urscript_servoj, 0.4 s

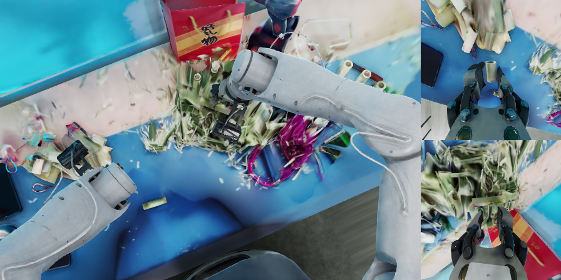R joints 16 -60 -39 -69 -91 -41 -20, 542 -184 111, 17 25 -95, 62 72 30, 31. L joints -24 -74 55 -91 -95 39 12, 487 178 86, 37 14 -92, 35 -94 -1, 23. Camera 226 -12 1148, 22 -10 -97, -40 -91 0
servoj([0.2880, -1.0428, -0.6888, -1.2041, -1.5930, -0.7097, -0.3546]) # right
rq_move(190) # right
servoj([-0.4156, -1.2967, 0.9569, -1.5847, -1.6552, 0.6736, 0.2163]) # left
rq_move(207) # left

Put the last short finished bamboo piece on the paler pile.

servoj([0.2782, -1.0424, -0.6891, -1.2469, -1.3969, -0.7074, -0.2772]) # right
rq_move(188) # right
servoj([-0.3676, -1.3287, 0.9727, -1.4001, -1.6294, 0.6672, 0.1432]) # left
rq_move(255) # left
